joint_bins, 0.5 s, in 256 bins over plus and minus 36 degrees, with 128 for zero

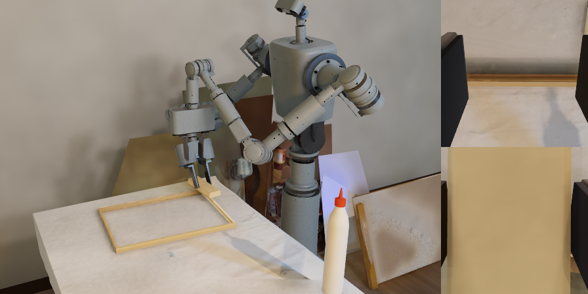R joints 142 -79 -128 -84 60 101 -55, 396 -55 54, -10 42 -90, 98 22 -1, 51. L joints -142 -105 133 -95 -31 135 22, 484 122 252, 0 1 -100, -100 -7 0, 46. Camera 945 1679 875, -32 -88 -34, -94 34 0

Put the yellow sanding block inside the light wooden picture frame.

131 81 116 146 95 107 175 28 128 128 128 128 128 128 128 130
